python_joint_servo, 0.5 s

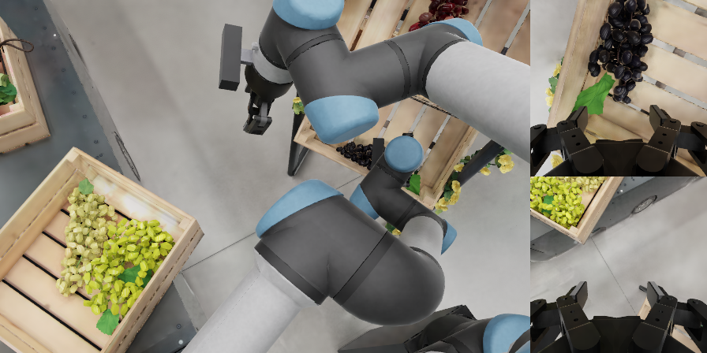R joints -187 -86 116 -132 -78 -66, 536 -128 936, 23 18 -96, 86 -50 11, 68. L joints -251 -13 64 -170 -91 -123, 408 -525 541, 14 -46 -88, 77 -51 39, 70. Camera 168 49 1566, 35 -19 -92, -49 -87 0
right.servo_j([-3.264, -1.505, 2.020, -2.297, -1.358, -1.151])
right.gripper.move(0.068)
left.servo_j([-4.372, -0.223, 1.116, -2.966, -1.594, -2.155])
left.gripper.move(0.070)

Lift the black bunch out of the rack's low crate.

left.servo_j([-4.378, -0.202, 1.060, -2.912, -1.583, -2.184])
